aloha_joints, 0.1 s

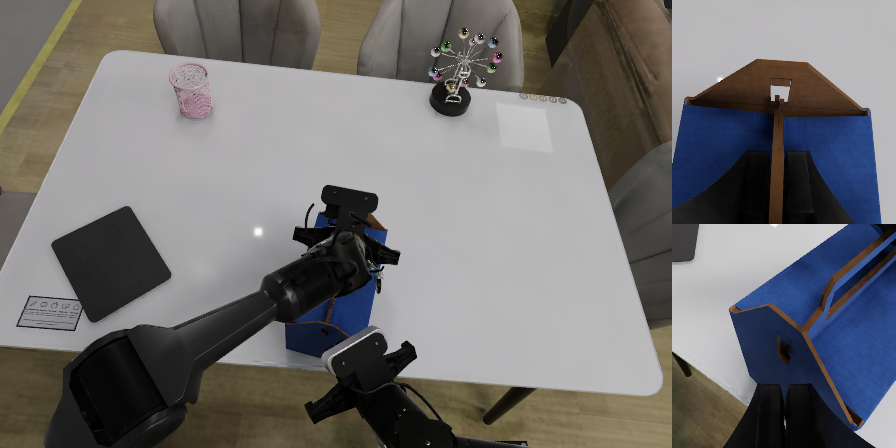R joints 79 74 -42 -64 37 94, 176 -9 167, 66 42 -62, 55 -83 2, 0. L joints -52 112 -92 33 50 -60, 367 -20 163, 61 -13 -78, -20 -98 1, 5. Camera 6 47 814, 51 -6 -86, 3 -100 9
[-0.905, 1.947, -1.600, 0.581, 0.875, -1.042, 0.06, 1.378, 1.292, -0.732, -1.125, 0.654, 1.637, 0.00]

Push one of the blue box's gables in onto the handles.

[-0.905, 1.947, -1.600, 0.581, 0.875, -1.042, 0.00, 1.316, 1.294, -0.744, -1.081, 0.571, 1.555, 0.00]
